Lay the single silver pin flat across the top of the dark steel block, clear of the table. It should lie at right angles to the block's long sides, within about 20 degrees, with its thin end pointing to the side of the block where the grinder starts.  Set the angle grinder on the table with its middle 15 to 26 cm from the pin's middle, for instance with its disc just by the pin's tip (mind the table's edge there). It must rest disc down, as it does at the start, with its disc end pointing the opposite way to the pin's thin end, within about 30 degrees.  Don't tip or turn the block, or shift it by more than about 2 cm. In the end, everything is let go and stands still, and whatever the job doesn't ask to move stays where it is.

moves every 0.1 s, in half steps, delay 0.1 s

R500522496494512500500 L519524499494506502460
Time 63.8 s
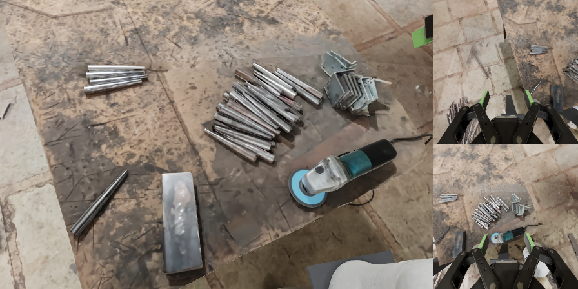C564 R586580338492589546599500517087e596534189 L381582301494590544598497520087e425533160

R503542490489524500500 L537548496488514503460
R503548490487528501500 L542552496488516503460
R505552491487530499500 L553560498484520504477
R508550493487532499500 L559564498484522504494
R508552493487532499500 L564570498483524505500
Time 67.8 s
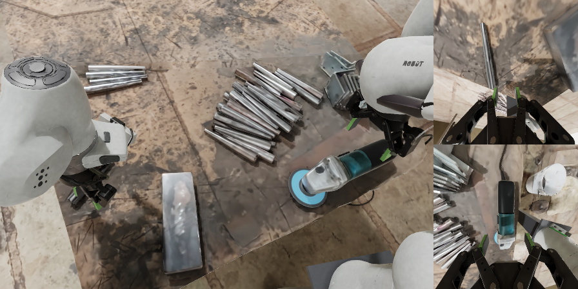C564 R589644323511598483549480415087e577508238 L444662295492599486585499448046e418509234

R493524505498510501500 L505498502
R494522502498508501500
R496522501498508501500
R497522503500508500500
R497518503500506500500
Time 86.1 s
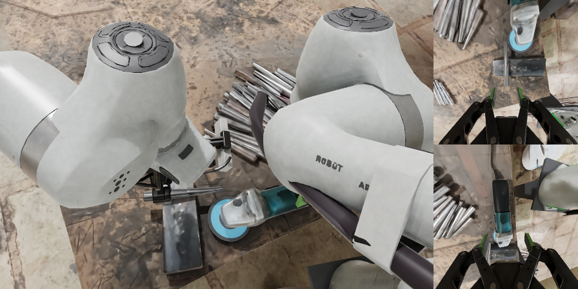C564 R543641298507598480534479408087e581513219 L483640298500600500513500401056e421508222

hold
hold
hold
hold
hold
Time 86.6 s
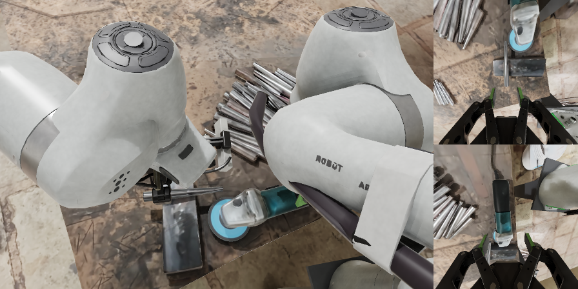C564 R543641298507598481534479408087e581513219 L483640298500600500513500401056e421508222

done
